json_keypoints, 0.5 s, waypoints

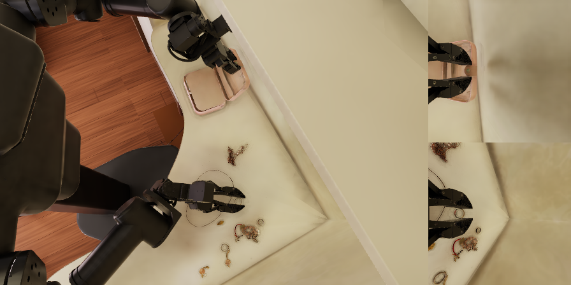R 407 -123 45, 85 -18 -50, -21 -98 0, 20. L 438 298 130, 55 13 -83, 24 -97 1, 25. Camera 323 -175 876, 3 28 -96, 99 -11 0
{"right": {"points": [305.2, -102.2, 105.5, 410.9, -103.7, 45.2, 402.6, -143.3, 45.2]}, "left": {"points": [372.4, 282.4, 229.0, 443.4, 276.1, 129.8, 432.4, 320.2, 129.6]}}

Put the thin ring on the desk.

{"right": {"points": [358.5, -85.6, 106.1, 462.0, -97.2, 45.7, 457.9, -116.7, 45.6]}, "left": {"points": [372.7, 282.1, 229.4, 445.2, 267.0, 129.9, 430.2, 328.7, 129.8]}}
